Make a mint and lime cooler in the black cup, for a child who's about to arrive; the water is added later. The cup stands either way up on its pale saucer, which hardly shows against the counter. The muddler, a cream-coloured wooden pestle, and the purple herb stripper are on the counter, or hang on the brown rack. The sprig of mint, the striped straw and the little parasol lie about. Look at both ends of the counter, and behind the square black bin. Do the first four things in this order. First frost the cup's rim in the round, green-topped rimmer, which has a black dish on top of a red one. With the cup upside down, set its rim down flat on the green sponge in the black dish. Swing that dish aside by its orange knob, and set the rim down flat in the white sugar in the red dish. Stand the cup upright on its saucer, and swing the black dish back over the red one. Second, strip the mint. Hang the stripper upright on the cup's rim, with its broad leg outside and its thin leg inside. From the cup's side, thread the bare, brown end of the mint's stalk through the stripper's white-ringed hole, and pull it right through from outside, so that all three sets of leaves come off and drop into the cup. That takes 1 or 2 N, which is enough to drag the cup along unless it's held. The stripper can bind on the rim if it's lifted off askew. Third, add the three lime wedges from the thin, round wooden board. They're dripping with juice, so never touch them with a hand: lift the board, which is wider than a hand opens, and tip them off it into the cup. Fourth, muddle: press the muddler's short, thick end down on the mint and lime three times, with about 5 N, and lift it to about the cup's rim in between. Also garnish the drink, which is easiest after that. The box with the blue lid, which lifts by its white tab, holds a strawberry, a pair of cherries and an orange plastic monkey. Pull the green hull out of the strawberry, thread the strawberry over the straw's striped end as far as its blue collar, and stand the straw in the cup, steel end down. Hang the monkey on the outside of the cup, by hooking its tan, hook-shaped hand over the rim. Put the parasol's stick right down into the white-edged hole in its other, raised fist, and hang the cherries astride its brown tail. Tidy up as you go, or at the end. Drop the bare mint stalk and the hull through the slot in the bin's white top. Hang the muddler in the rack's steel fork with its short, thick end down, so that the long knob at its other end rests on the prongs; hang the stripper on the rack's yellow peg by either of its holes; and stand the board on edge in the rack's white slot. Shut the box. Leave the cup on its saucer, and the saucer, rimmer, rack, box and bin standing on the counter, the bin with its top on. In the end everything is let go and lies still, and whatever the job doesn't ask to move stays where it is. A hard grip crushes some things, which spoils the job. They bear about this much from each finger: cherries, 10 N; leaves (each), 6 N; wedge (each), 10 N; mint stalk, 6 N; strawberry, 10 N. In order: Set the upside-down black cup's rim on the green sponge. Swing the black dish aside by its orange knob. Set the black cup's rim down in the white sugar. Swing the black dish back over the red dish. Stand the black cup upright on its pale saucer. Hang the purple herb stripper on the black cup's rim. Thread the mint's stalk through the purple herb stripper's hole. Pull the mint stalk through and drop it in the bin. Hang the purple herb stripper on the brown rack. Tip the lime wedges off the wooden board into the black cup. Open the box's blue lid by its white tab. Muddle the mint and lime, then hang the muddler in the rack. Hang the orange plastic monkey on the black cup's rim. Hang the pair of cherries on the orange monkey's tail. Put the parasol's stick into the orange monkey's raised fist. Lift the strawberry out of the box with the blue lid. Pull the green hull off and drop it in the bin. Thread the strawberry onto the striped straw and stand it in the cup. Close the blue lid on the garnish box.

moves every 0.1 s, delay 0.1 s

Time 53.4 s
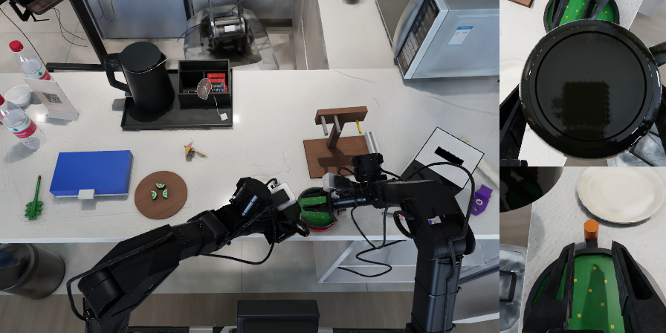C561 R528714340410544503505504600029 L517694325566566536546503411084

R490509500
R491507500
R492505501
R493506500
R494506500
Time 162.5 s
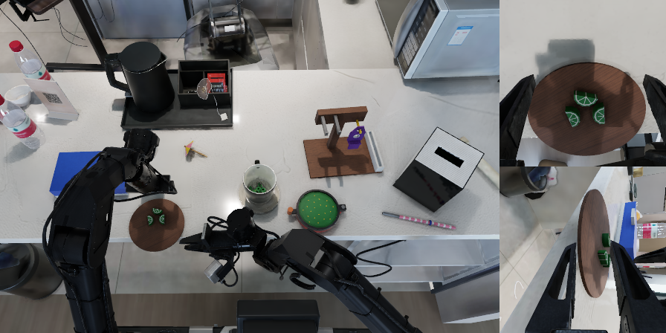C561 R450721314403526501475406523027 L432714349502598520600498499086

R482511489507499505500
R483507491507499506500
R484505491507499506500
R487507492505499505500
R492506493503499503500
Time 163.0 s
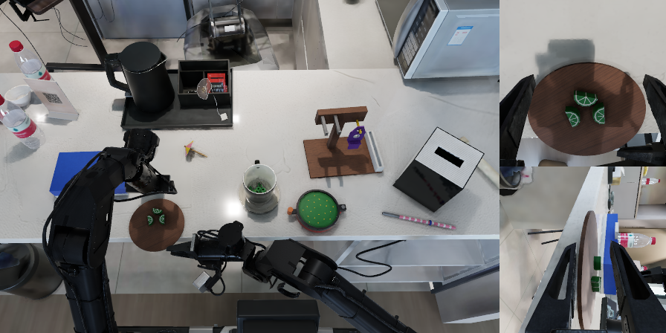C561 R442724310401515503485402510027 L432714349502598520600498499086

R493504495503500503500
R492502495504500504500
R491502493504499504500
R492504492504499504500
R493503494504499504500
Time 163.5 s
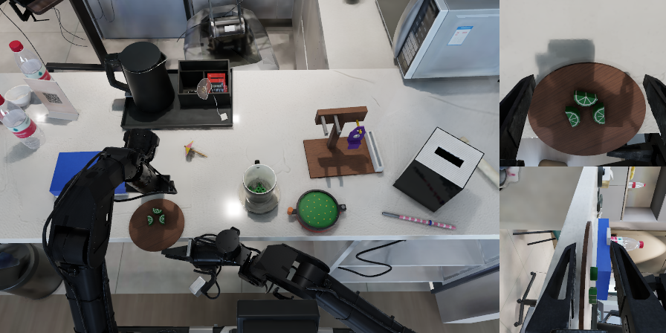C561 R439725309400509503492400504027 L432714349502598520600498499086

R495503495502499502500
R497503496
R498501497
R499501497
R499502497
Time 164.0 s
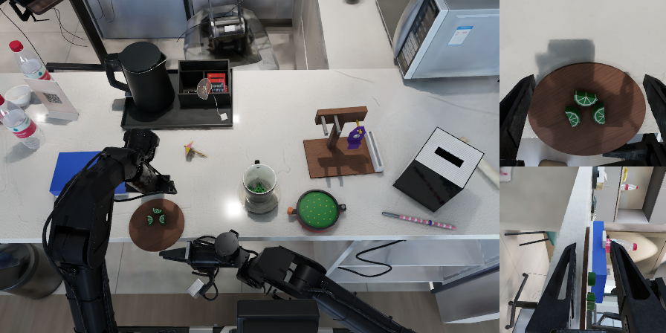C561 R437725308400506503494400501027 L432714349502598520600498499086

R499501497
R499502497
R499501498
hold
hold
hold
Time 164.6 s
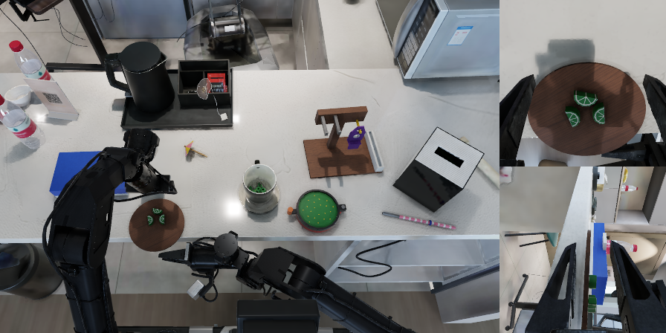C561 R437726307400506503494400501027 L432714349502598520600498499086

R499502509500506500500
R499504515500511500500
R499505513500509500500
R500503509500506500500
R500500509499505501500
R500499509499504501500
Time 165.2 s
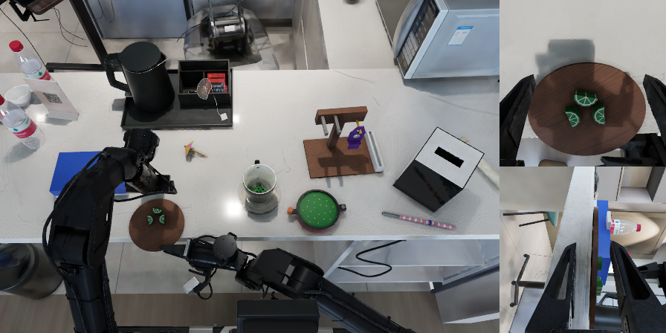C561 R437727313402506517494400501027 L432714349502598520600498499086

R501499509500504500500
R501499509500504500500
R501499509500504500500
R501499509500504500500
R502501506499503499500
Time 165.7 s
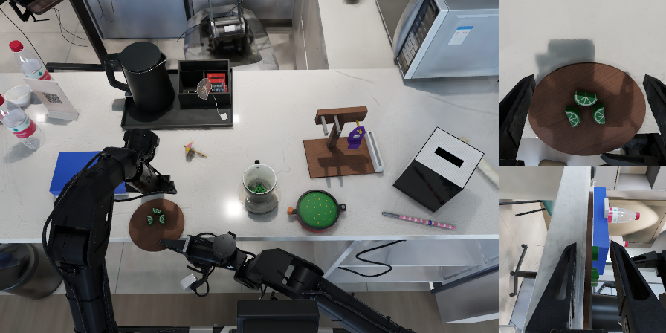C561 R437726316403505522496400501027 L432714349502598520600498499086

R501502503
R501501502
R501501502
hold
hold
hold
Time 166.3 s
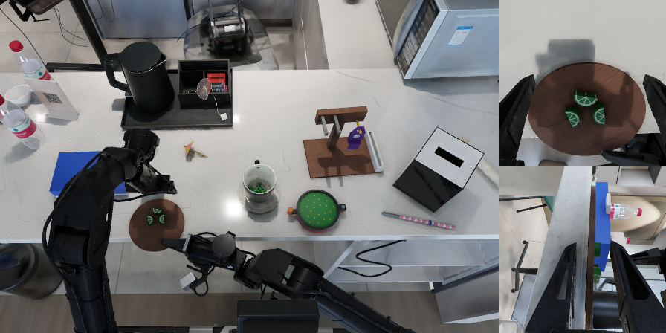C561 R437726317403505525495400502027 L432714349502598520600498499086

R501500501500500500473
R501500501500500500473
R500500501500500500488
R501504500
R501503500
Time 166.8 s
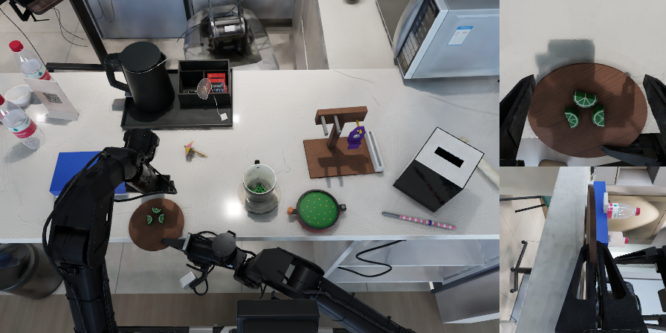C561 R437725318403505525496400501004 L432714349502598520600498499086

R500503500
R500502500
R501502500
R501502500
R500502500
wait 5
R500497500 L493492500502500500500
R500492500 L485484499504499499500
R503482500500502500497 L475474499506499498500
R505472501500505501497 L471468498508499498500
R511467506501511502497 L473470497508498499500
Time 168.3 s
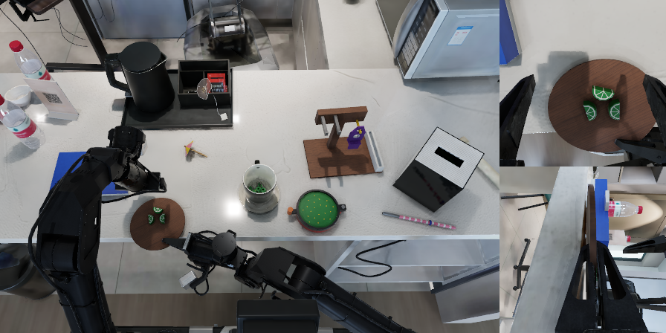C561 R437725318404507526494400502004 L427709350503597525600497498086

R515460509502515504497 L478474495507499499500
R518456509502516505497 L488485496503500499500
R518454509502516506497 L495494498
R511463504503509505497
R511465504503509505497
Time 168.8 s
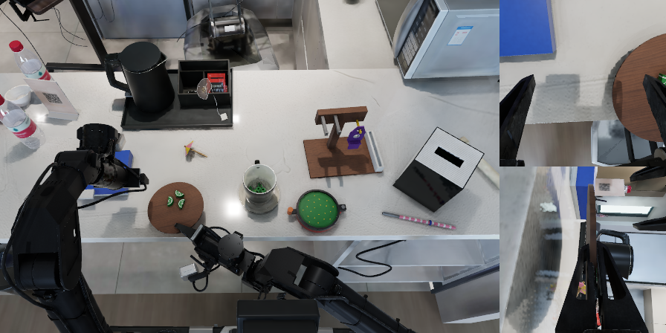C561 R448713325415508552494400506004 L418699349504594534600496499086

R517463509502514505497
R512466505502510505497
R511464504503509506497
R515465506502513505497
R514468505502511505497
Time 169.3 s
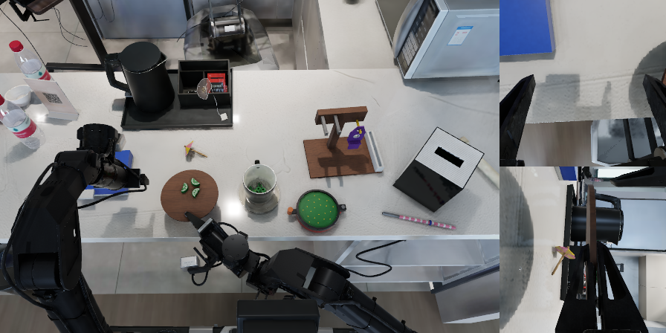C561 R456705330428507569496400506004 L418699349504594533600496499086

R509469502503508505497
R507475501502507505497
R506478500502506505497
R507478500502506504497
R507478500502507504497
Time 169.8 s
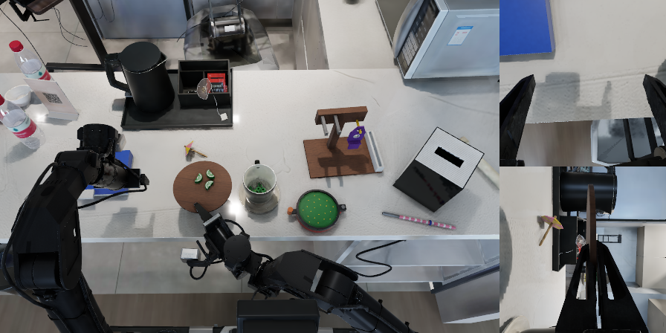C561 R461699333439505579499400505004 L418699349504594533600496499086

R506478499502507505497
R505479499502506505497
R505480499502506505497
R506480499502507505497
R506481498502507505497
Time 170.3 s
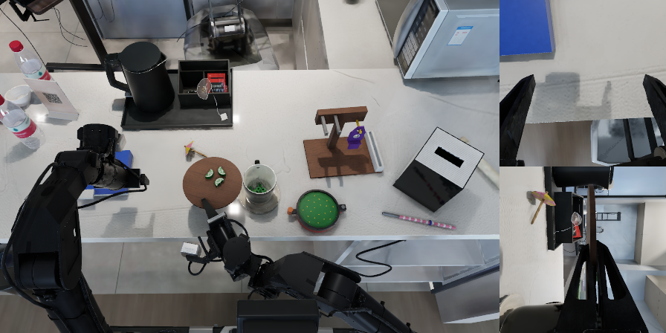C561 R467696335452504588500400505004 L418699349504594533600496499086

R504481498502506505497
R501482498502503505497
R502483498502503505497
R504483498502505504497
R502483497502504504497
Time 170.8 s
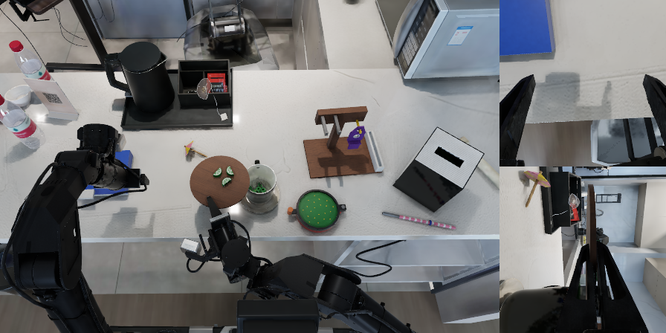C561 R470695335462504592502400505004 L418699349504594533600496499086

R501484497502504505497
R503486498502506505497
R501487497502503504497
R498487497502500504497
R497488497502499504497
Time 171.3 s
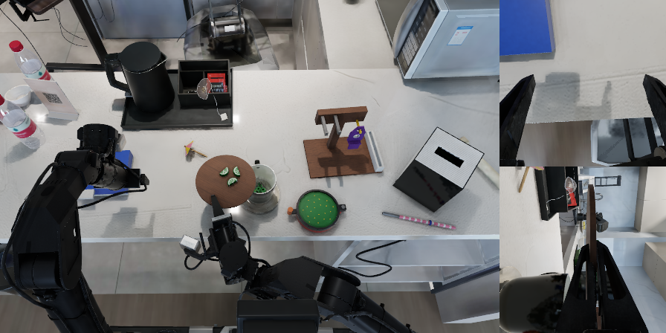C561 R472693336469503595504400504004 L418699349504594533600496499086

R498488497502499504497
R498488497502500504497
R498488497502500503497
R498492498
R499493499
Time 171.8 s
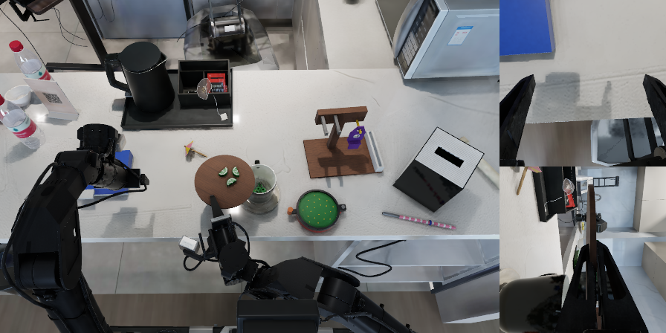C561 R472692335469501595505400503004 L418699349504594533600496499086

R499495500
R500496500
hold
hold
hold
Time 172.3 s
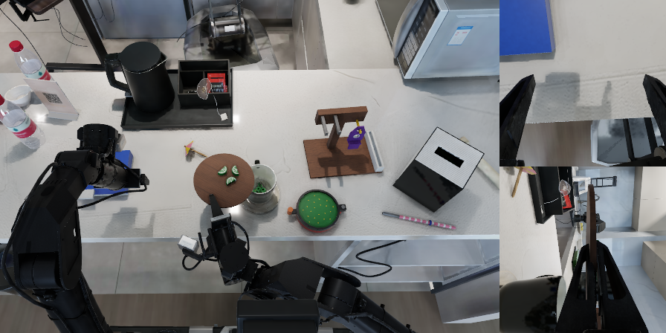C561 R471691335469500595506400502004 L418699349504594533600496499086

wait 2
R501503502498500505497
R502505504497499510497
R503504504497500511497
R504503504497501511497
R504499503498500510497
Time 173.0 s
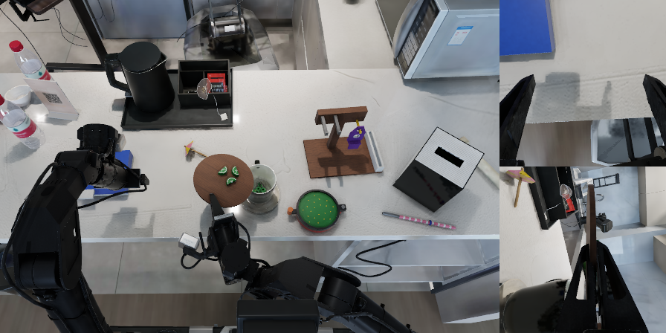C561 R472690335468499595520402506004 L418699349504594533600496499086

R505495503498500509497
R505494503498501509497
R505492503498501509497
R504494503499500506497
R504496503499500504497
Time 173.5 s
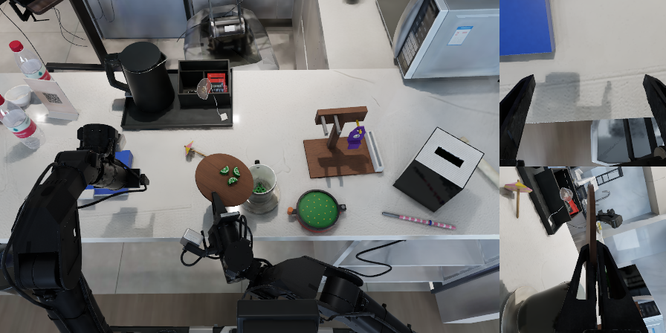C561 R473688335469497595535407509004 L418699349504594533600496499086

R504497503499500504497
R503497502499500504497
R503497502499501504497
R503497502499501504497
R503497502499500504497
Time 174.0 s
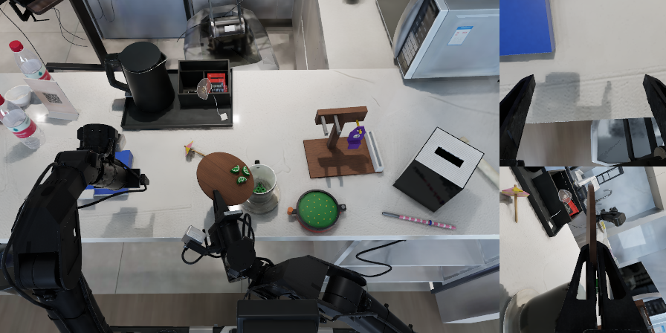C561 R474686336469496595541409510004 L418699349504594533600496499086

R504496503499500504497
R504496503499501504497
R504497503499501504497
R503498502499500503497
R503497502499500503497
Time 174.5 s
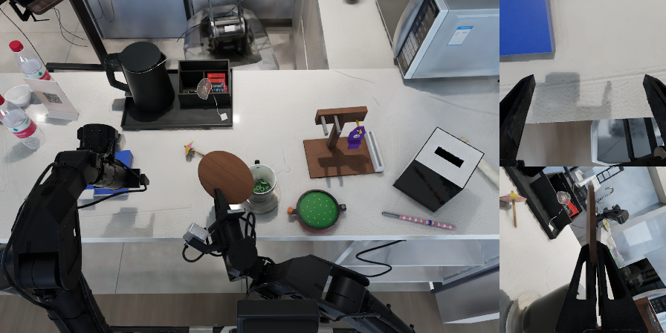C561 R475684336469496595548413512004 L418699349504594533600496499086

R505497503499501504497
R505497503499500505497
R505497503498500505497
R505496503498501505497
R505495503499501505497
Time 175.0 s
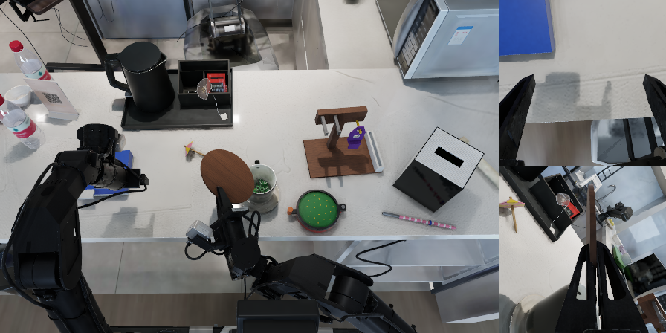C561 R476682336469495595555418513004 L418699349504594533600496499086

R504498503499500504497
R503501503
R503500503
R502501502
R501501502
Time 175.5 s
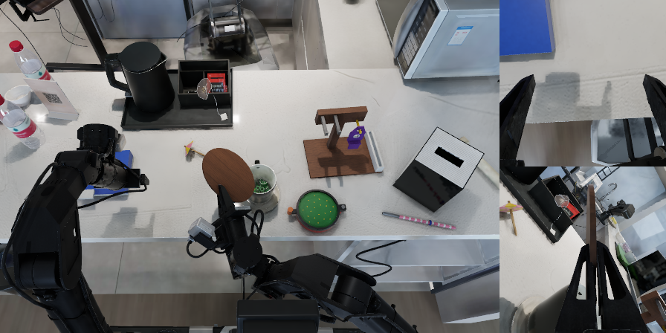C561 R477681337470495595559420514004 L418699349504594533600496499086

R501501502
hold
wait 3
R509493510499502501497 L487504501503499500476
R517486520498504503497 L474508502506498499476
R518484519498504503497 L475508500505497499488
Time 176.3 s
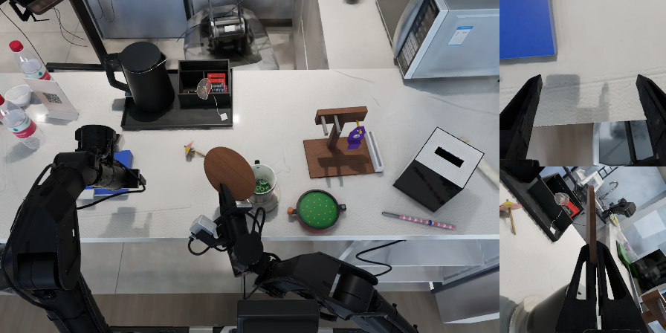C561 R479681339471496596560421515004 L416700349505593535600496498069

R518481518499504503497 L473507497505497500500
R520481519499504503497 L470508496507499500500
R524479523499505504497 L463510494507497500500
R518484516499504503497 L474506495505497500500
R518484514499503503497 L475505492505497500500
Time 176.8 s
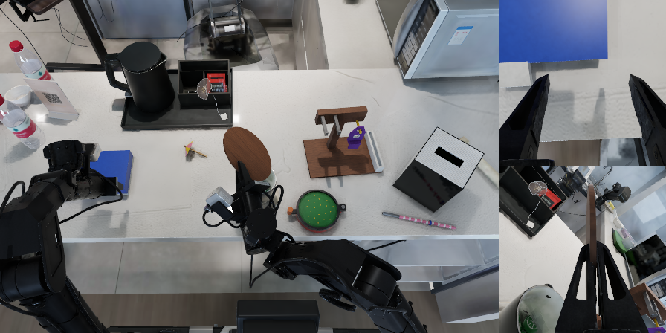C561 R489673349479497598565425512004 L401705348504589545600495501063

R520483516499503503497 L471505490507498501500
R528479521499505504497 L464507486508497502500
R520483514500503504497 L476505490505498501500
R519484512500503503497 L481503490504497501500
R522485515499503503497 L481502490505498502500
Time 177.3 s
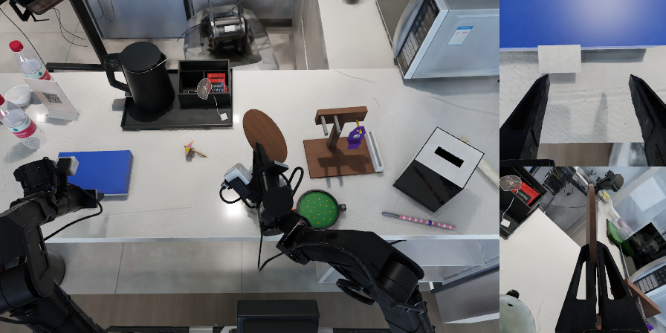C561 R498667356484498599569429510004 L390708344502585552600496503063

R529480519499504503497 L477504486505498503500
R522483513500504503497 L485502490504498502500
R521484511500503503497 L494500495
R524485512499503503497 L499499499
R533482516499505503497
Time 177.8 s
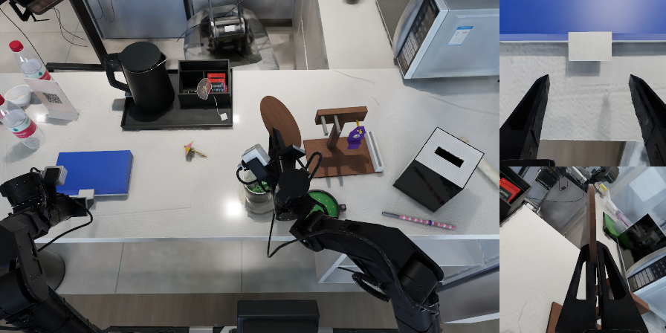C561 R509661363488501599573432509004 L383709341498581558600499504063

R523484511500503503497
R522485509500502503497
R525487511499503502497
R524488510499503502497
R525486509500503503497
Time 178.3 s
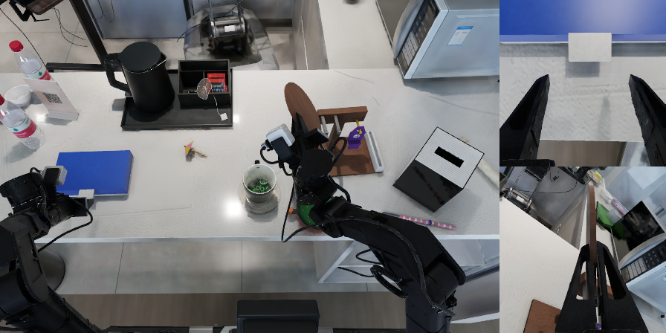C561 R521655369493503600576436507004 L383709341498581559600499504063

R529486510499503503497
R521489507499503502497
R524488507500503503497
R527489508499502503497
R524492507499503502497
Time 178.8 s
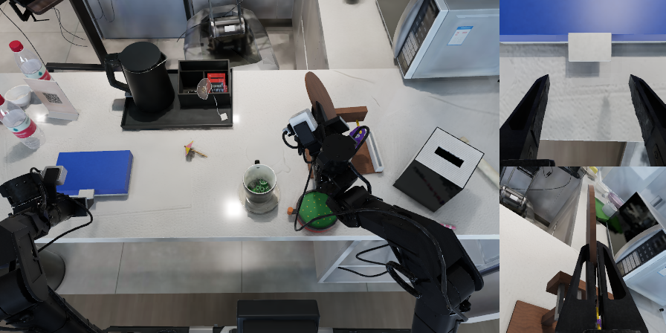C561 R532651374496505600579439506004 L383709341498581559600499504063

R525491507499503503497
R528493507497501504497
R537492509497503504497
R539492509497504505497
R537495508497503505497
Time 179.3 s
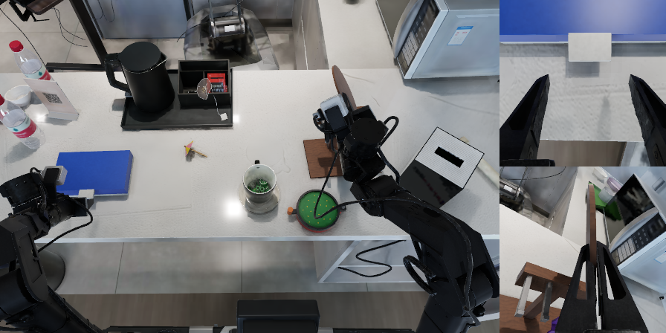C561 R545649377499510600582444506004 L383709341498581559600499504063

R527497505498502503497
R527501505497502504497
R529505506495502507497
R536511507493503508497
R535515507492503508497
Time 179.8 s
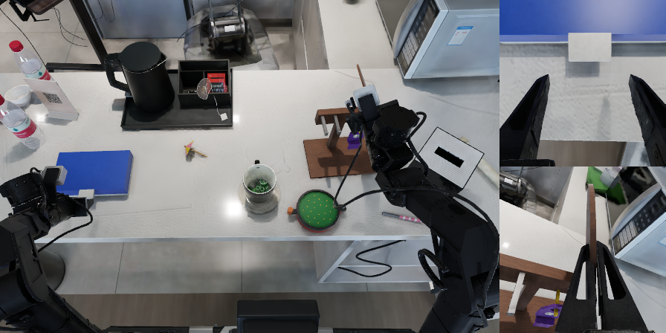C561 R561651381501518598589454508004 L383709341498581559600499504063

R522510505495502504497
R520513504495501505497
R522521504492501509497
R525522504492503507497
R523524504492502508497
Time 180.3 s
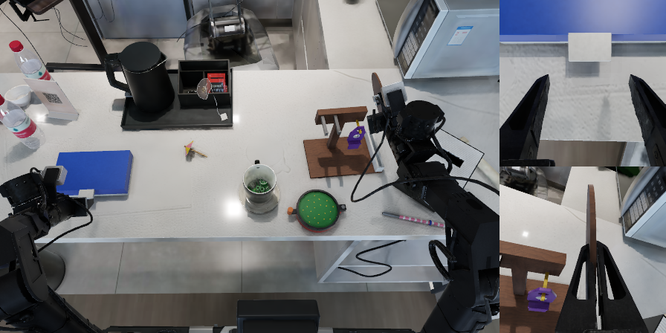C561 R573659383500530595594467510004 L383709341498581559600499504063

R520527503491501511497
R519524502492502508497
R516525501492502507497
R512524500492502508497
R512522500493502508497
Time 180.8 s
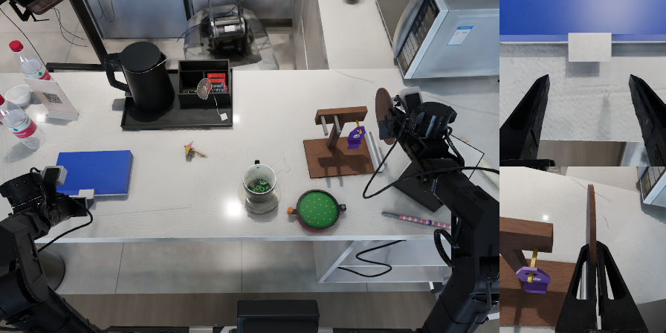C561 R581671384496543590598485512004 L383709341498581559600499504063

R509518501495501506497
R507515500496501504497
R505513499496501504497
R504511499496501503497
R504509499497501503497
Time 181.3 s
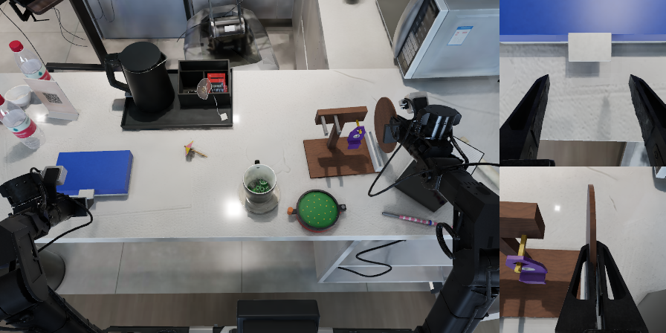C561 R585678384493549587599495511004 L383709341498581559600499504063

R503509500497501503497
R503509500497501502497
R502509500497500502497
R502506500
R502503500
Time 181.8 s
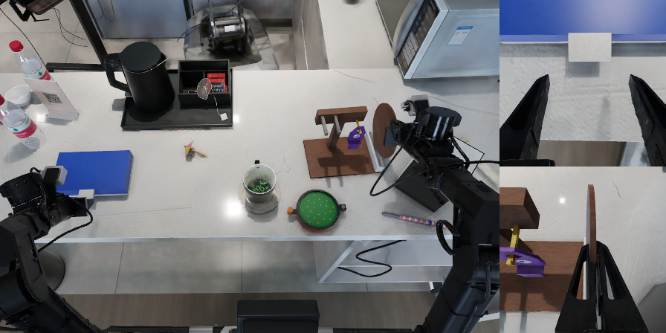C561 R586682383491553584599500510004 L383709341498581559600499504063

hold
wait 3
R501502500 L501509508
R501503500 L501519517
R502504499 L502526518
R502505499 L502527515497501499500
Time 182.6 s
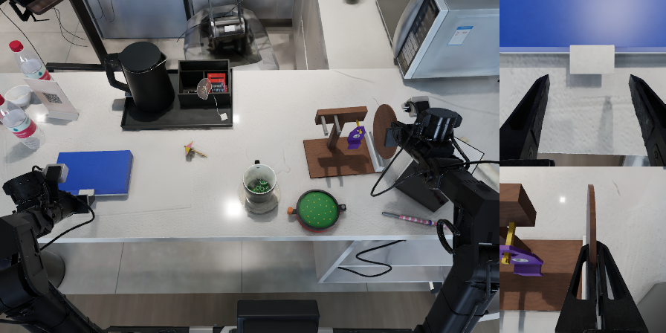C561 R586683383491553584600500510004 L383712344497580560600500505063

R502504499 L501519510
R501504500 L501510505
R500503500 L501504501
R500503500
R500503500
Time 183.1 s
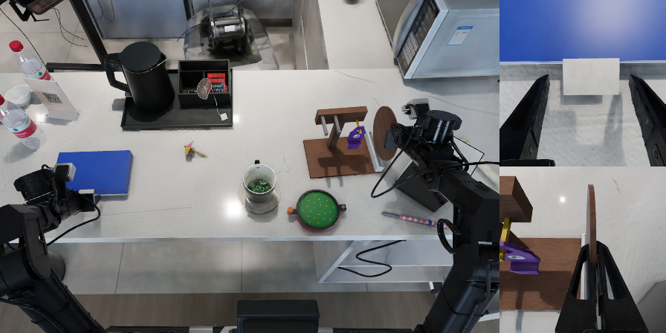C561 R587685383491553584600501510004 L383718347499581558600499504063

R500504500
R500504500
R500508500
R500510500
R500511500
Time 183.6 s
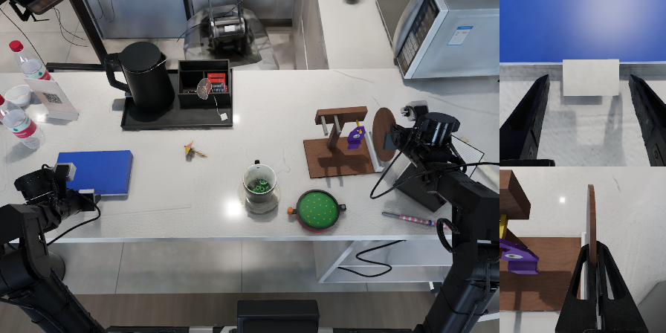C561 R587687383491553584600501510004 L383718347498581558600499504063

R500508500
R500506500
R500506500
R499508500
R499509500
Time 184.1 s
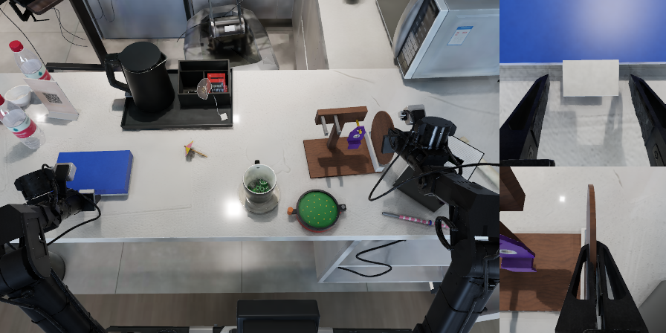C561 R587690383492553584600501510004 L383718347498581558600499504063

R499507500
R499503500
hold
hold
hold
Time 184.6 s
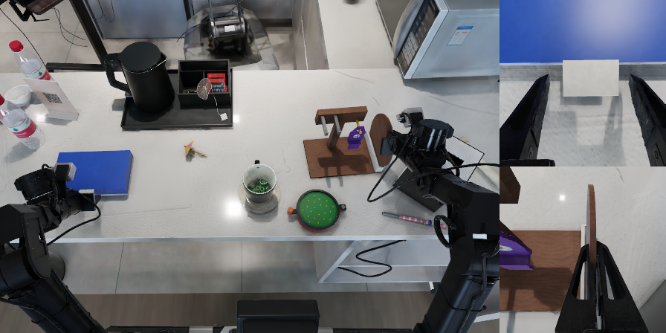C561 R587693383492553584600501510004 L383718347498581558600499504063

R500500500501500500514 L500500500500500500475
R500500500501500500513 L500500500500500500475
R500501500500500500509 L500500500500500500487
hold
R501496494
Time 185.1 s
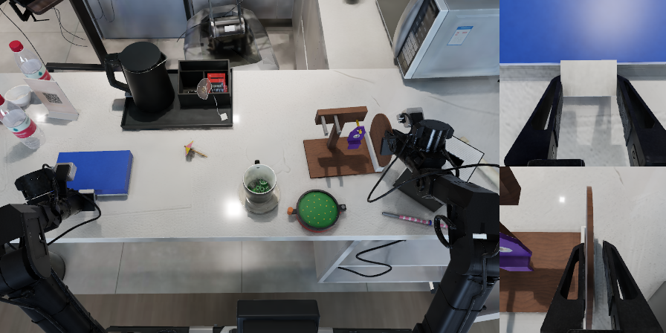C561 R587692383492553585600501510015 L383718347499581558600499504040

R501491489
R501488483
R503486480
R508488481
R512488484500499499500
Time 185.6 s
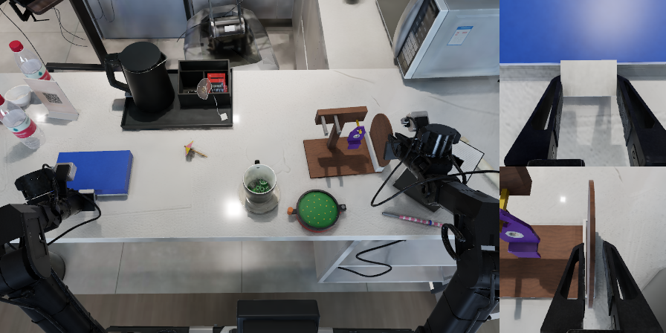C561 R587688377491552585599501510015 L383718347499581558600499504040

R518493492499499498500
R523497499499499498500
R525497503500499498500
R526498503500499498500
R531496503500499497500
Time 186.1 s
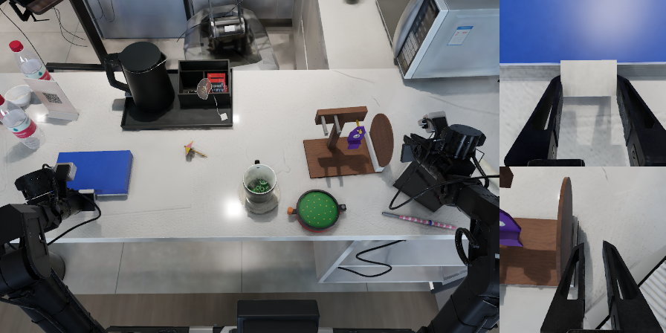C561 R595685374490553584599498513015 L383718347499581558600499504040

R537495502500499496500
R531496501
R531496500500500497500
R533496499500499496500
R540495499500500496500
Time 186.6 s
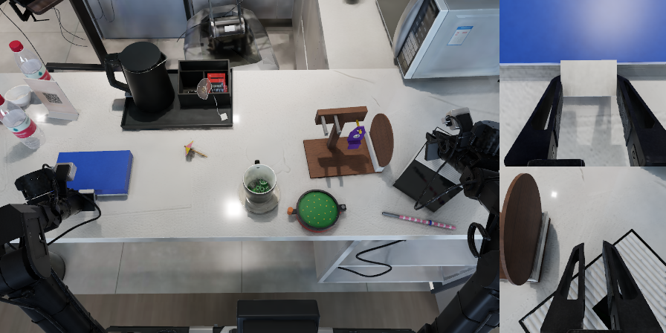C561 R610682375490553584598491517015 L383718347499581558600499504040

R541497497500500496500
R541498496500500496500
R540499495499500495500
R540502495499500495500
R540504495499500495500
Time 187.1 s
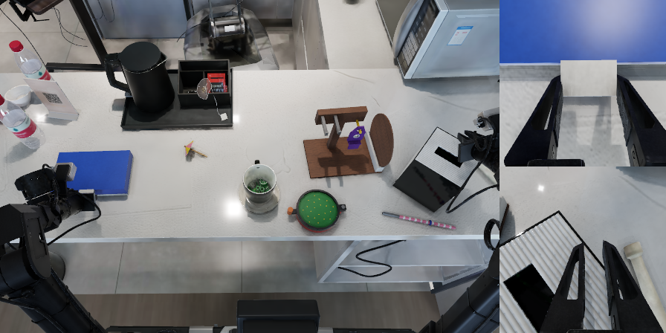C561 R628681373493554584597483519015 L383718347499581558600499504040

R540507494498500495500
R538511493498500495500
R536515493497499495500
R535518493496499495500
R532523494496499496500
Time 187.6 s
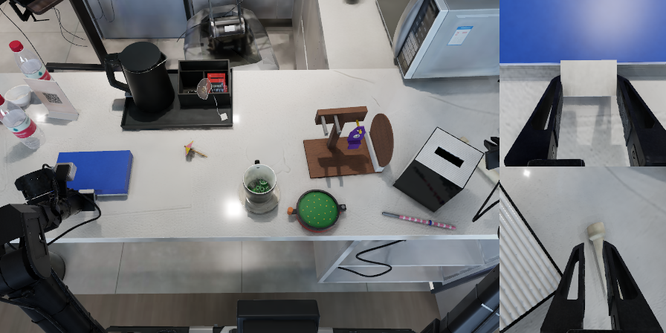C561 R646685371497557582594473523015 L383718347499581558600499504040

R529527494496498496500
R527529494495497496500
R523532495495497497500
R519532496496497498500
R514529496496497498500
